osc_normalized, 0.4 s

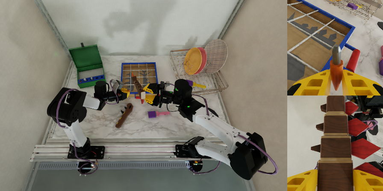R 237 -26 275, 30 94 -17, -42 -3 -91, 41. L 355 83 89, 37 -89 -27, -85 -44 29, 12. Camera -116 -2 854, 51 -2 -86, -1 -100 2

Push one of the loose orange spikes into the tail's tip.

[-0.003, 0.002, -0.001, 0.000, 0.000, 0.000, 1.00, 0.046, -0.119, 0.151, 0.010, -0.545, -0.226, 1.00]
